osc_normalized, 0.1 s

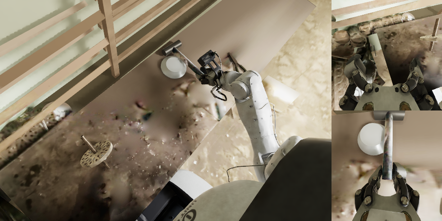R 376 -509 42, 73 -6 -68, -8 -100 1, 27. L 363 337 165, 81 -23 -54, -27 -96 1, 120. Camera 244 33 856, 14 -34 -93, -72 -67 14

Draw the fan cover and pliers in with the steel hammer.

[-0.003, 0.097, 0.000, 0.011, 0.005, 0.014, 1.00, 0.000, 0.000, 0.000, 0.000, 0.000, 0.000, -1.00]
